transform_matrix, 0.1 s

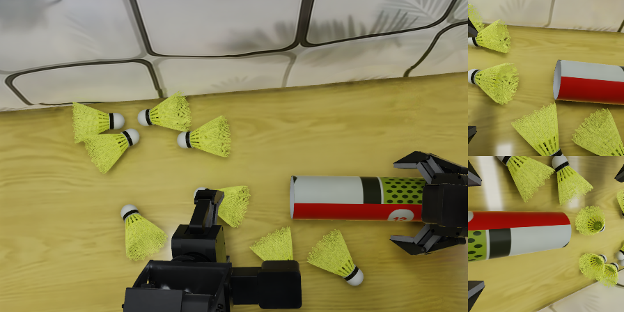R 307 -219 73, 30 57 -77, 95 -17 24, 94. L 299 33 88, 56 -26 -79, -81 2 -58, 88. Camera 152 27 844, 31 -4 -95, -11 -99 0
right matrix: -0.005 0.954 0.299 0.307 0.805 -0.174 0.568 -0.219 0.594 0.244 -0.767 0.073; gripper: 0.094
left matrix: -0.164 -0.813 0.559 0.299 -0.966 0.018 -0.258 0.033 0.200 -0.582 -0.788 0.088; gripper: 0.088

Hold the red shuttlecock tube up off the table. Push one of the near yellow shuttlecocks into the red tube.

right matrix: 0.001 0.962 0.274 0.311 0.833 -0.153 0.532 -0.223 0.554 0.227 -0.801 0.077
left matrix: -0.191 -0.813 0.550 0.301 -0.967 0.061 -0.246 0.026 0.166 -0.579 -0.798 0.087
